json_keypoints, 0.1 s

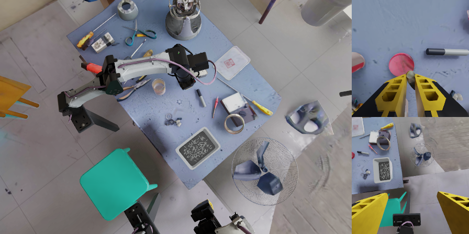R 278 -356 304, 47 0 -88, 0 -100 0, 94. L 505 116 48, 15 -7 -99, -16 -99 4, 13. Camera 279 -132 903, 11 16 -98, 83 -56 0
{"right": {"points": [221.4, -355.7, 410.2, 277.6, -299.0, 303.9, 277.4, -413.4, 304.3]}, "left": {"points": [487.3, 123.8, 166.8, 502.4, 99.3, 49.1, 507.8, 131.9, 47.7]}}

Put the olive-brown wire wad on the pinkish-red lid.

{"right": {"points": [221.3, -355.7, 410.2, 277.6, -299.0, 304.0, 277.4, -413.4, 304.4]}, "left": {"points": [491.2, 129.2, 171.8, 509.6, 106.2, 54.7, 514.3, 134.3, 53.3]}}
